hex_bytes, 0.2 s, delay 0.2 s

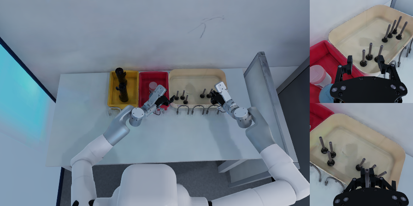R 315 1071 569, -29 55 79, 84 -25 49, 8. L 74 1091 573, 64 35 68, 72 0 -69, 49. Camera 1262, 0 90 43, 100 0 0

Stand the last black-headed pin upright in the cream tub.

78C8248B57848FE954FFF7E98047C5800800800485
